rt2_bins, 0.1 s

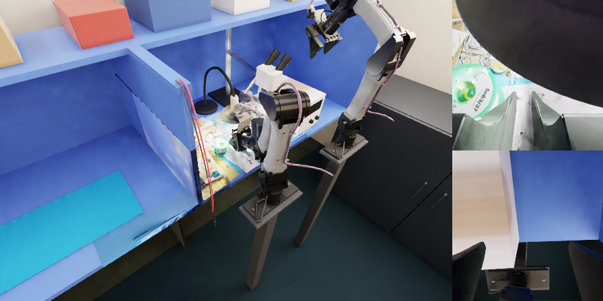R 274 -280 307, 50 -1 -86, -3 -100 -1, 87. L 301 167 26, 96 3 -29, 2 -100 -4, 16. Camera -284 658 713, 56 -44 -70, -62 -79 0

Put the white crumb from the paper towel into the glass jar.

0 128 128 128 128 128 128 0 129 128 128 127 126 128 211
